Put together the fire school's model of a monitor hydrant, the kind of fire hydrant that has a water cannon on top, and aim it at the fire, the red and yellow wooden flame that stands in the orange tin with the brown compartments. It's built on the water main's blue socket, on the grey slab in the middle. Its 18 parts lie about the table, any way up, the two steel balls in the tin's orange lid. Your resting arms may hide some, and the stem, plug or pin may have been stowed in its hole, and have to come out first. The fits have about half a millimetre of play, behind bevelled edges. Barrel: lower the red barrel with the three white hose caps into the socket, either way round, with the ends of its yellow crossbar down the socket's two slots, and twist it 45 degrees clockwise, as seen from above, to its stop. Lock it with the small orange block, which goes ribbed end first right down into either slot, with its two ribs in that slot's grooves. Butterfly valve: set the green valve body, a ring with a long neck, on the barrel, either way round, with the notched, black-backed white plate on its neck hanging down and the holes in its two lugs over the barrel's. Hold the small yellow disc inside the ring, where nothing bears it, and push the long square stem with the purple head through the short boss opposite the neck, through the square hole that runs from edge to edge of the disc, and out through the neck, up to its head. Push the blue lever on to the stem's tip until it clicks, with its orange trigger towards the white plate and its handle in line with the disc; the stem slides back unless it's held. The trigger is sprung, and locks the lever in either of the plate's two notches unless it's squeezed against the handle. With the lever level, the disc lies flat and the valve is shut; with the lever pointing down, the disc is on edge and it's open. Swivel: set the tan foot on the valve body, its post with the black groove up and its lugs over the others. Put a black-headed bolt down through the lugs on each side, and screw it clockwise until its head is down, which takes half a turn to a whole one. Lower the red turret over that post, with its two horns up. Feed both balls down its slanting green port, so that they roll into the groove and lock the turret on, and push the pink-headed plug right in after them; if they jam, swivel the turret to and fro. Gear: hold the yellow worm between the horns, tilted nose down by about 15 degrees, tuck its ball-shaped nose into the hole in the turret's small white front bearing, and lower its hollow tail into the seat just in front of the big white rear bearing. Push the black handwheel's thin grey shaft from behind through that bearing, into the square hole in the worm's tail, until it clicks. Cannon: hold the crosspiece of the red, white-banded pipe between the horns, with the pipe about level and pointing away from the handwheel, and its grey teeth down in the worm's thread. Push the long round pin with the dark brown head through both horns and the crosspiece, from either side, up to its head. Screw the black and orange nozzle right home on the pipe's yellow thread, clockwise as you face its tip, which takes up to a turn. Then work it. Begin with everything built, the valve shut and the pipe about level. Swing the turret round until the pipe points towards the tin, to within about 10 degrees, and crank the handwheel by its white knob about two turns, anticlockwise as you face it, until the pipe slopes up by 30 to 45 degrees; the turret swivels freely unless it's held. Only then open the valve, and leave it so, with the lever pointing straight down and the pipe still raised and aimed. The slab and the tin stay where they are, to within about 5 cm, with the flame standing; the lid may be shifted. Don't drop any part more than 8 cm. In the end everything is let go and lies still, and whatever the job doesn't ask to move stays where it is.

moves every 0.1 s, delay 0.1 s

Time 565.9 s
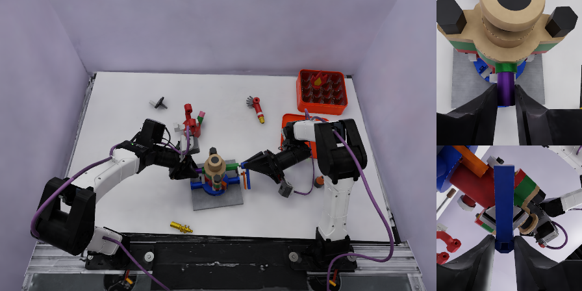C559 R523712356411523461508424436020 L487713351586551504514484402017

R498500498497501499490 L503496501502501498490
R497500498 L504495501502502498490
R497500498 L505494501503502497490
R496500498 L506493501503502497490
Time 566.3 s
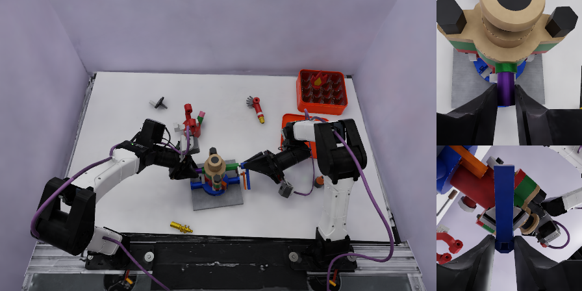C559 R523712356411523461508422437020 L487713351586551504514483402017

R496499497 L507492501503503496490
R495499497 L508492502504503496490
R495499497 L508491502504503496490
R495499497 L508491502504503496490
R496499497 L508491502504503496490
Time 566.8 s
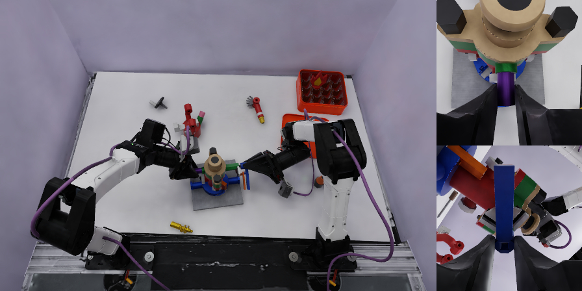C559 R523712356411522461507421439020 L487713351586551504514483402017

R497500498 L508492501504503496490
R498500499 L507493501503503497490
R497500498 L505495501502502498490
R496500498 L503497500502501499490
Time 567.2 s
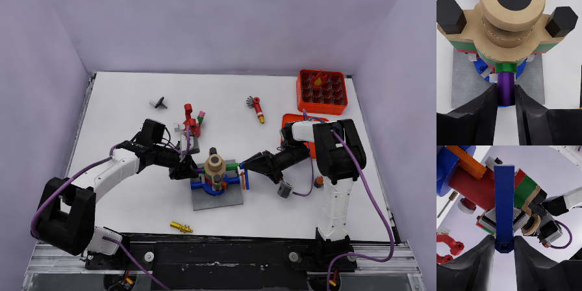C559 R522712356411522461507421439020 L487713351586551504514483402017

R496500498 L503497500
R498501498 L501499500501500500490
R500501499 L499500500
R502501500
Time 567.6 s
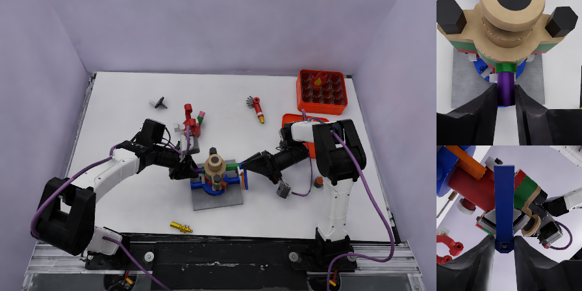C559 R522712356411522461507421439020 L487713351586551504514484402017

R503501500501501499490
R503501500
R503501500
R503501500
R503501500
R503501500
